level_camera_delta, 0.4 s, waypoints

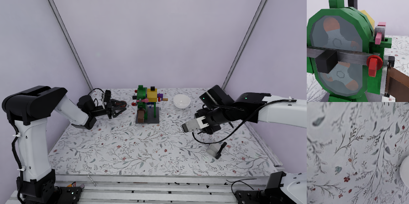R 204 448 339, -20 87 44, -32 -48 81, 42. L -177 452 472, 96 0 26, 26 0 -96, 45. Camera 598, -1 67 74, 100 2 0

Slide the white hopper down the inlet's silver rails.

R598517456459538465501 L500500500500500500501
